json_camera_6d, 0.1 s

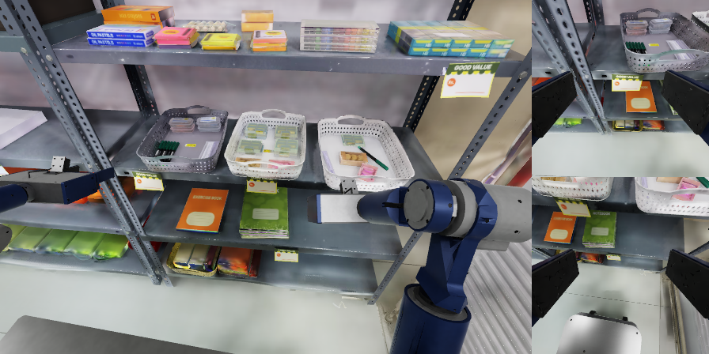R 150 70 545, -1 14 99, 100 -1 2, 86. L -446 -12 649, 6 -24 97, 100 5 -5, 86. Base. Head 10 42. Camera 551, 0 -75 -67
{"right": {"position": [0.150, 0.070, 0.545], "rotation": [-0.009, -0.990, 0.140, 1.000, -0.006, 0.016], "gripper": 0.086}, "left": {"position": [-0.446, -0.012, 0.649], "rotation": [0.035, -0.970, -0.242, 0.997, 0.049, -0.052], "gripper": 0.086}, "base": [0.000, 0.000, 0.000], "head": [0.173, 0.730]}

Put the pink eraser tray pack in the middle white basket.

{"right": {"position": [0.150, 0.070, 0.545], "rotation": [-0.007, -0.990, 0.138, 1.000, -0.004, 0.016], "gripper": 0.086}, "left": {"position": [-0.446, -0.013, 0.649], "rotation": [0.036, -0.969, -0.243, 0.997, 0.050, -0.052], "gripper": 0.086}, "base": [0.010, -0.002, -0.002], "head": [0.174, 0.728]}
